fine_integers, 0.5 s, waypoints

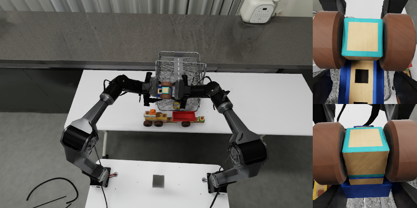R 352 -44 271, 33 77 -55, 88 -4 48, 52. L 351 9 275, 29 -74 -60, -88 4 -47, 71. Camera -130 -2 938, 52 3 -85, 5 -100 -1
35162,-4447,27108,-16201,-19748,-13287,5193,35097,928,27546,15927,-20622,12461,7129

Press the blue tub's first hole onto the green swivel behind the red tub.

35153,-4438,27100,-16189,-19747,-13298,3812,35475,193,26711,16033,-20704,12460,7224
